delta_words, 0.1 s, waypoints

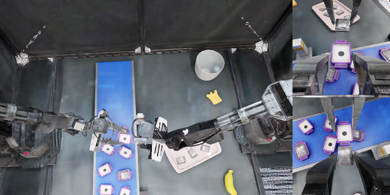R -23 894 199, -71 69 12, 19 3 98, 28. L -98 917 214, 84 53 -14, -17 0 -99, 37. Camera 1019, 0 92 39, 100 0 0

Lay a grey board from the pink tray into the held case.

R left 2 up 6 tipleft 1 close 6 L right 4 up 4 near 2 tipright 1 close 11
